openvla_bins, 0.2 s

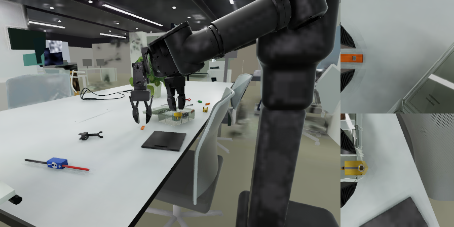R 32 -24 861, 9 98 18, -69 19 -70, 41. L -124 34 851, 1 96 27, 100 0 -3, 31. Camera 297, -1 -96 -28

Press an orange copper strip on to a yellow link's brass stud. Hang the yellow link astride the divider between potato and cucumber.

127 129 129 128 128 128 108 128 130 129 128 128 128 82
